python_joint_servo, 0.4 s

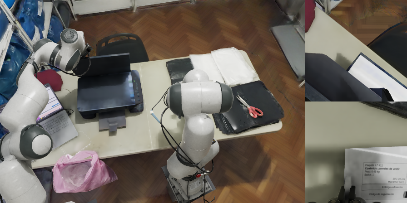R joints 8 8 -35 -160 23 166 -52, 318 -517 50, 2 1 -100, 4 -100 -1, 9. L joints 0 44 -45 -65 49 119 -70, 769 -24 366, 47 -2 -88, 35 -92 20, 89. Camera -142 -60 1281, 45 -20 -87, -42 -91 0
right.servo_j([0.138, 0.140, -0.609, -2.788, 0.396, 2.890, -0.906])
right.gripper.move(0.009)
left.servo_j([0.007, 0.769, -0.788, -1.130, 0.848, 2.075, -1.222])
left.gripper.move(0.089)

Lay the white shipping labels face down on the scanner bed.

right.servo_j([0.087, -0.080, -0.766, -2.701, 0.158, 2.554, -0.851])
right.gripper.move(0.000)
